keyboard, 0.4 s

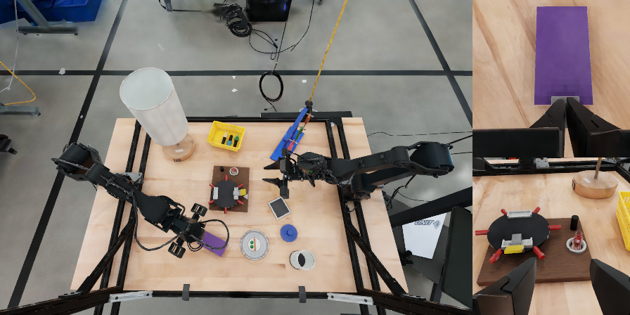R 108 800 295, -89 43 12, 13 -1 99, 39. L -143 865 81, 38 91 -19, -44 -1 -90, 0. Camera 932, -1 91 41, 100 1 0

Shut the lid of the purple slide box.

L> a2 f6 w1
